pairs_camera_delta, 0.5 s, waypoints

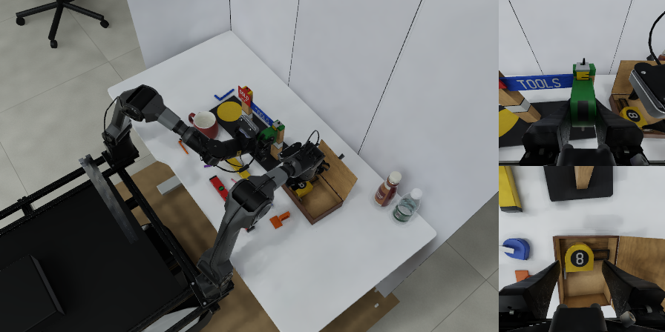R 174 45 1406, 1 36 93, 82 -53 20, 72. L 55 -89 1391, 75 -24 62, 58 69 -43, 30. Camera 1291, 0 -52 -85

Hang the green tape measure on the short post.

R: position x=+0 y=+0 z=+0 rotation rx=+0.0 ry=+0.1 rz=+0.1 grip=-1 | L: position x=+0 y=+2 z=+2 rotation rx=-0.2 ry=-0.4 rz=+0.1 grip=-30
